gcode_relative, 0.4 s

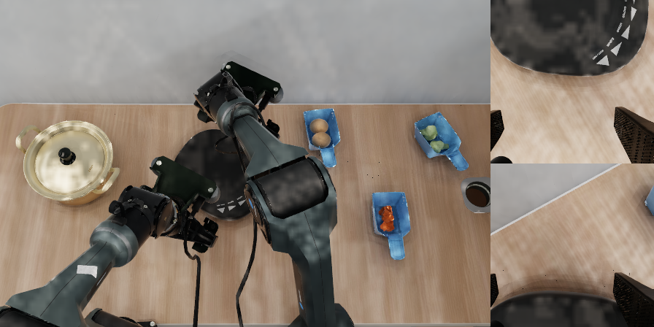R 408 -30 49, 30 -14 -94, -47 -88 -2, 100. L 214 75 63, 33 -14 -93, -47 -88 -3, 100. Camera -120 -42 976, 44 1 -90, 1 -100 0

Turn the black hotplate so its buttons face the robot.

T1 G91 G1 X1.1 Y-0.2 Z1.5 A0.5 B-0.6 C0.5 S99.8
T2 G91 G1 X2.1 Y-9.3 Z-8.4 A1.4 B4.1 C-1.8 S99.8
